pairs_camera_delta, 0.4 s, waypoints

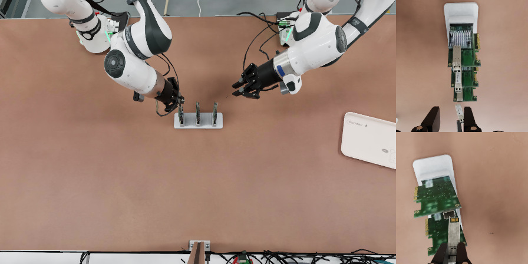R -70 -125 920, 41 14 90, 8 -99 12, 13. L 140 -154 860, -66 25 71, -1 94 -35, 28. Camera 1042, -2 -33 -94

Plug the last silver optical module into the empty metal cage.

R: position x=+0 y=+3 z=+9 rotation rx=-0.3 ry=-0.2 rz=+0.0 grip=-12 | L: rotation rx=+0.1 ry=-0.1 rz=+0.0
